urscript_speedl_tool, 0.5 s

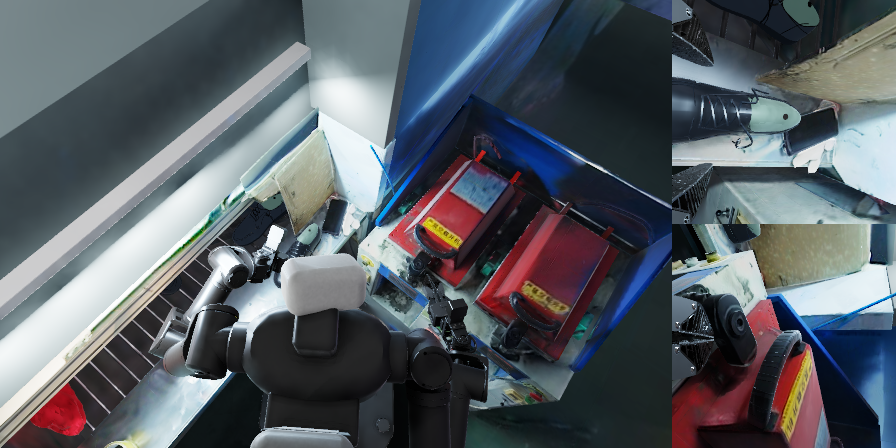R 295 1173 414, -17 34 93, 98 -1 18, 0. L -164 1273 555, 31 76 57, 88 0 -48, 92. Camera 1351, 0 89 46, 100 0 0

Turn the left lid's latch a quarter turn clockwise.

speedl(in_tool([0.002, -0.058, 0.017, 0.00, -0.01, -0.01]), a=5) # right
rq_move(255) # right
speedl(in_tool([0.001, -0.001, -0.003, 0.00, 0.01, 0.00]), a=5) # left
rq_move(0) # left
